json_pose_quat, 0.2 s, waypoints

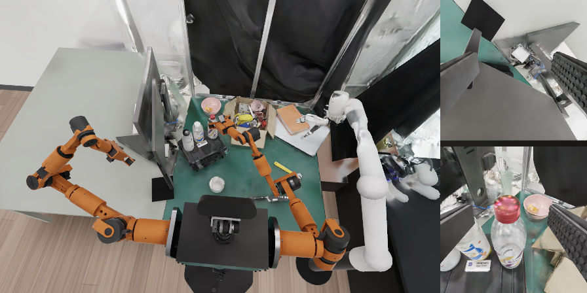R 689 96 349, 72 47 -51, 54 -84 0, 73. L 345 477 473, 31 1 -95, 59 78 20, 73. Camera -118 13 1469, 48 3 -88, 8 -100 1
{"right": {"position": [0.689, 0.096, 0.349], "rotation": [0.140, -0.832, -0.247, -0.477], "gripper": 0.073}, "left": {"position": [0.345, 0.477, 0.473], "rotation": [0.147, 0.326, 0.932, 0.055], "gripper": 0.073}}

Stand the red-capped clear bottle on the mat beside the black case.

{"right": {"position": [0.704, 0.105, 0.341], "rotation": [0.141, -0.832, -0.247, -0.477]}, "left": {"position": [0.345, 0.477, 0.474]}}
